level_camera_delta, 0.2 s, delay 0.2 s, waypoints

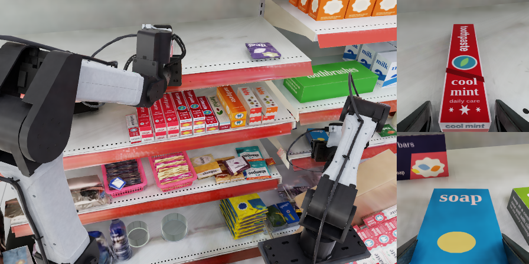R 433 751 878, -6 27 96, 100 3 5, 61. L -89 378 738, 0 27 96, 100 0 0, 53. Camera 605, 0 63 78, 100 0 0

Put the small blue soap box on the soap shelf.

R502500502500503499513 L500500500501500500483
